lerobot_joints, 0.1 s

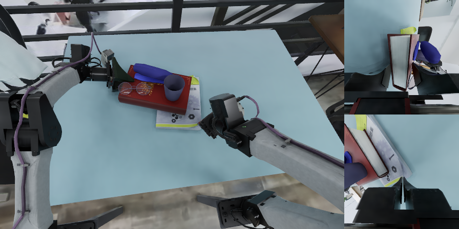R joints 19 82 39 -13 12 71, 313 -191 52, 58 -1 -81, -67 -58 -47, 2. L joints -6 154 125 -27 65 -28, 528 83 51, 14 -93 -34, -10 -36 93, 62. Camera 100 -13 616, 42 -11 -90, -13 -99 6
{"right_j1.pos": 19.2, "right_j2.pos": 81.8, "right_j3.pos": 39.1, "right_j4.pos": -13.3, "right_j5.pos": 11.5, "right_j6.pos": 70.9, "right_grip.pos": 2, "left_j1.pos": -5.9, "left_j2.pos": 153.9, "left_j3.pos": 125.2, "left_j4.pos": -27.2, "left_j5.pos": 65.4, "left_j6.pos": -27.8, "left_grip.pos": 71}

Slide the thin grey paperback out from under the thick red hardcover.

{"right_j1.pos": 18.8, "right_j2.pos": 80.7, "right_j3.pos": 37.7, "right_j4.pos": -15.8, "right_j5.pos": 16.5, "right_j6.pos": 70.7, "right_grip.pos": 0, "left_j1.pos": -6.1, "left_j2.pos": 153.9, "left_j3.pos": 125.2, "left_j4.pos": -26.2, "left_j5.pos": 65.8, "left_j6.pos": -28.5, "left_grip.pos": 25}
